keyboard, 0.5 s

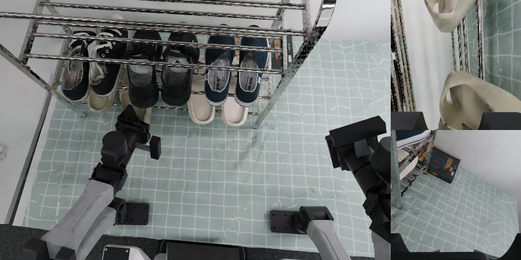R 379 633 162, 6 59 81, 89 -40 22, 49. L -213 776 308, 26 32 91, -10 95 -30, 20. Camera 915, 0 96 30, 100 0 0

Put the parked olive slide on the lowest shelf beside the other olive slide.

L> d2 r12 s64 k2 e6 l1 x10
